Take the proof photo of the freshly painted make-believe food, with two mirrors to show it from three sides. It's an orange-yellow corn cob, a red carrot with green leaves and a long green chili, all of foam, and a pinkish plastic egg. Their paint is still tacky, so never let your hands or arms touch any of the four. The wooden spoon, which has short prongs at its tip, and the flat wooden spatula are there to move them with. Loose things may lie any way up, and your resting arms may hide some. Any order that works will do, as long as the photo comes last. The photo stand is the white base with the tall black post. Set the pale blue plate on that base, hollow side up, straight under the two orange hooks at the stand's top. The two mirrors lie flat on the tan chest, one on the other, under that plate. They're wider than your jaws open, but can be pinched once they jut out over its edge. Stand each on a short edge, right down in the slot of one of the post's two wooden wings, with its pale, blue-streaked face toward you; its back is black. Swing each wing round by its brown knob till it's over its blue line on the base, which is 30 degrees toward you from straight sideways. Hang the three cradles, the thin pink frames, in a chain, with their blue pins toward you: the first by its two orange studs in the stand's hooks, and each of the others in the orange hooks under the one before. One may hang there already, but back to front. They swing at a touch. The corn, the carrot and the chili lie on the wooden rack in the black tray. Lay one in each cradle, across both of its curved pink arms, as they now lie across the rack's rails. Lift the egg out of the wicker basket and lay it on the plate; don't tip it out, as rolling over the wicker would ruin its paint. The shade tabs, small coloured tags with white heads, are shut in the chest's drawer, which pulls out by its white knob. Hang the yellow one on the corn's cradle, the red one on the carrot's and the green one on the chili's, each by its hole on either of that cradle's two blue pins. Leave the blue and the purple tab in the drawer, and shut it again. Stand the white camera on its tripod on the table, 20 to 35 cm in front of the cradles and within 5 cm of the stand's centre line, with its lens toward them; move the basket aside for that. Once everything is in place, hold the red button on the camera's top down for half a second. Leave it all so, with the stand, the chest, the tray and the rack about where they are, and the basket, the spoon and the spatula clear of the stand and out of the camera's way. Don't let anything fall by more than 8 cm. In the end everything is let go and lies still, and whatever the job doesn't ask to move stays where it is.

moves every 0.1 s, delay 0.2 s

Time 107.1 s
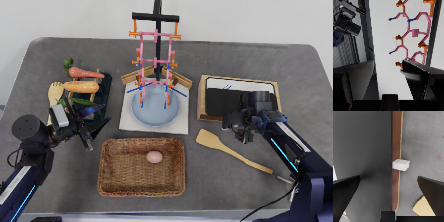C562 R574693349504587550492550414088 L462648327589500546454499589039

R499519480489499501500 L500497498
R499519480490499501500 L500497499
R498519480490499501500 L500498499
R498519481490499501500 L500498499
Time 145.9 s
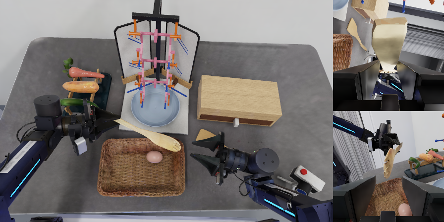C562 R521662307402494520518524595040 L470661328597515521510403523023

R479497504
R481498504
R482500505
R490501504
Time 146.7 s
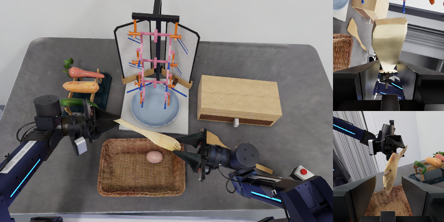C562 R509661309402491518516524596040 L470661328597515521510403523023

R500501500499500500460
R500501500500500500475
R500501498500499500488
R499500496500498500489
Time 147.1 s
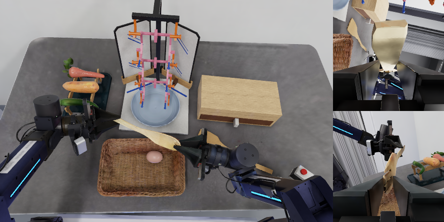C562 R510661310403491521518524595012 L470661328597515521510403524023

R499500496500497500489
R499500496
R499500496
R499500496
R499500496
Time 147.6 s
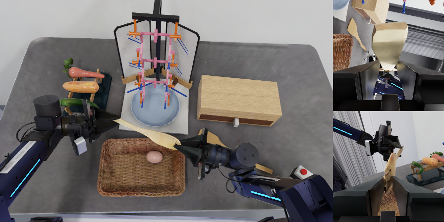C562 R510661310403491521518524595012 L470661328597515521510403524023

R499500496
R499500496
R499500496
R499500497
R499500497
R499500497
R499500497
R499500497
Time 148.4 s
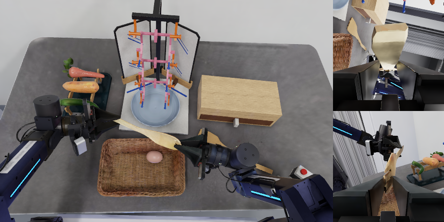C562 R510661310402491520518524595012 L470661327597515521510403524023

R499500497
R499500497
R499500497
R499501497500499500529
R499500497500499500529
R501500505500503500521
R504500517499510501500 L499501502
R504500517500510501500
R504499515500509501500
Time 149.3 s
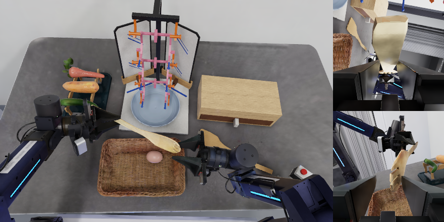C562 R508661305401492510508524597039 L470661327597515521510403522023

R503499511500507501500
R513500505500505501500
R524502500501503500500
R533503498497501500507 L492507502494496501490
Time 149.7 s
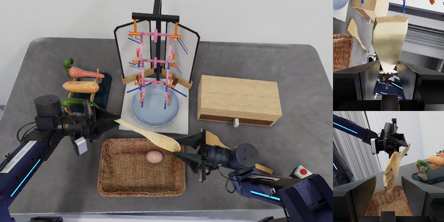C562 R510662308402491517514525596039 L470661328597515521510403523023

R536505498493500501507 L483515505489492503490
R531510513478504502500 L472526506480487505490
R524515528464507503500 L464534505476483506490
R522521537453511504500 L458540496469481506490
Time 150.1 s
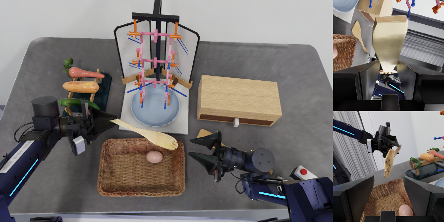C562 R524664310403492523519534592046 L464665329594521527510407536023

R523524537449513506500 L454543489466480507490
R525526534449515508500 L455542475462481505490
R526527531449515509500 L457539467461482504490
R528526526449516510500 L465529453458485500490
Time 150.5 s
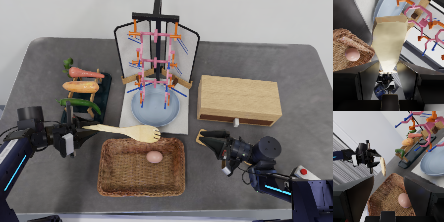C562 R531670322407502537527574562046 L449678328583540538504427569023

R529527522449517511500 L471521444457486497490
R529527515450518512500 L484508442461489495490
R529526510451519513500 L493500445465492494490
R529524504452520514500 L506495465476495501490
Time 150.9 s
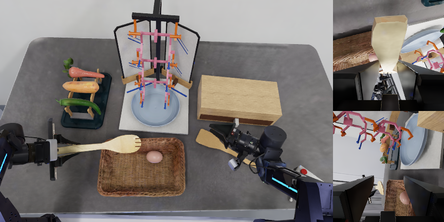C562 R544680332417521551521598495046 L433689310575561527483478596023

R529523500452520515500 L515493481486498508490
R527521494452521516500 L513495494494499506490
R526519490453522516500 L505499497496499501490
R524516485454522517500 L502501497
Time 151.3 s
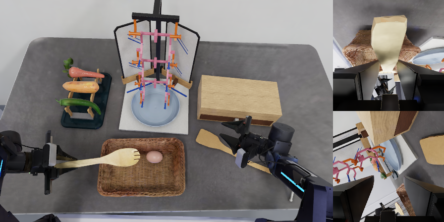C562 R553687334425536555500584446046 L435687302570569517480495598023

R523514482454523517500 L503499497
R519511478456523517500 L503499498
R517509476458523516500 L503499498
R511517481468517512500 L502499498
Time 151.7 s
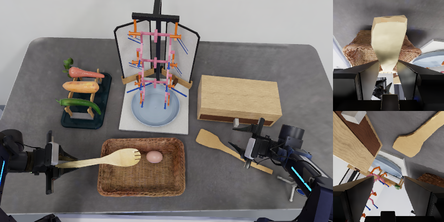C562 R564693328432553550463534414046 L436687301569570517480497598023

R507527487478511509500 L502499498
R503529493489505505500 L502499499
R501525498496502502500
R500513501
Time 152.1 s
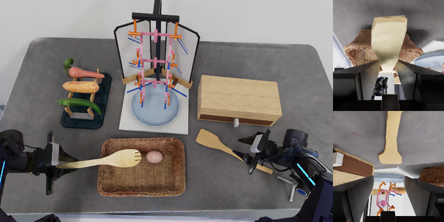C562 R567702322433560543446501416046 L436687301570570516480498598023

R500504502
hold
hold
hold
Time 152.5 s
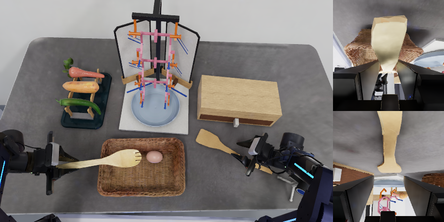C562 R568705322433560544446501416046 L436687301570570516480498598023

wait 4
R499506500
R499513500
R499516500
R499516500
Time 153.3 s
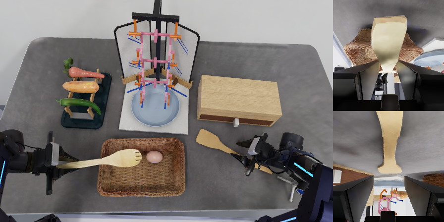C562 R567707322433560543446500416046 L436687301570570516480498598023

R499515500
R500515500
R500509500
R500503500
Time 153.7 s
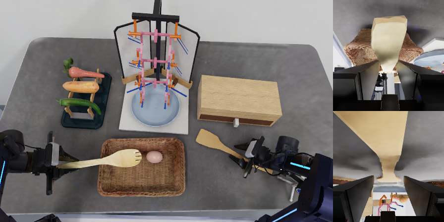C562 R567713322433560543446500416046 L436687301570570516480498598023

hold
hold
R500501499500500500460
R500501499500500500460
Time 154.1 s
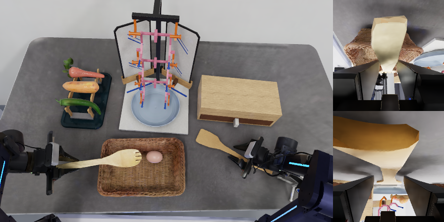C562 R567714322433560544446501416046 L436687301570570516480498598023

R500501500500500500469
R501501500500500499480
R501501500500500499480
R501501500500500499480
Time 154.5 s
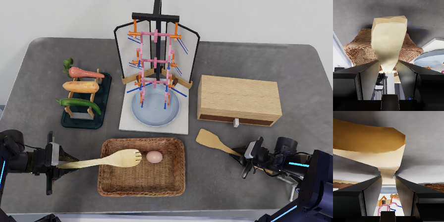C562 R567714322432559544446500416021 L436687301570570516480498598023

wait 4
R500489499
R500476499
R499462500
R497456499
R490454498499492500490
R482455497498486497490
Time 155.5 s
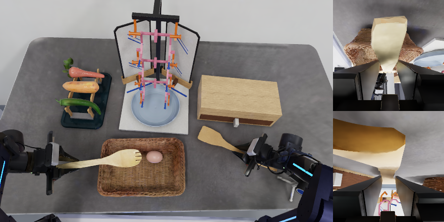C562 R568705323435561544446502416021 L436687301570570516480498598023

R467455494497475492490
R456455491496469488490
R451458486496468486490
R451464481495470484490
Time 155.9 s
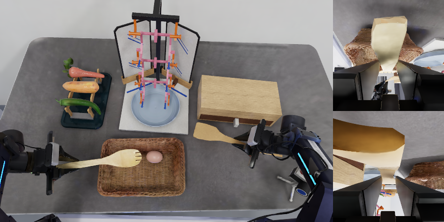C562 R558686324433570525471506404021 L436687301570570516480498598023

R459478482497478484490
R466488485499484484490
R475497490500493486490
R478499494501498489490
